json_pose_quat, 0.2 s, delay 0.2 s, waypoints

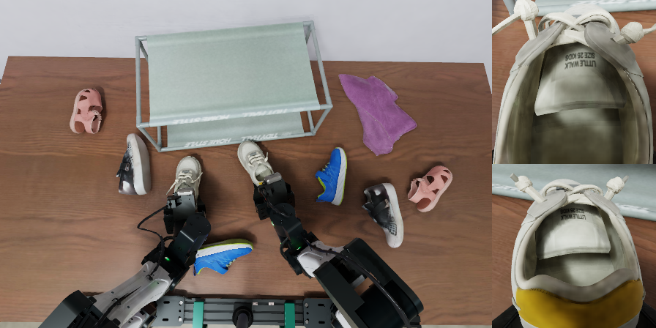R 333 -54 41, 84 32 -45, 37 -93 2, 57. L 283 162 34, 81 12 -58, 11 -99 -5, 59. Camera 150 6 848, 28 -1 -96, 2 -100 1
{"right": {"position": [0.333, -0.054, 0.041], "rotation": [0.091, -0.835, -0.163, -0.518], "gripper": 0.057}, "left": {"position": [0.283, 0.162, 0.034], "rotation": [0.046, -0.888, -0.037, -0.455], "gripper": 0.059}}

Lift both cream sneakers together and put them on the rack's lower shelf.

{"right": {"position": [0.335, -0.049, 0.056], "rotation": [0.102, -0.825, -0.163, -0.531], "gripper": 0.050}, "left": {"position": [0.294, 0.154, 0.055], "rotation": [0.033, -0.879, -0.049, -0.474], "gripper": 0.048}}
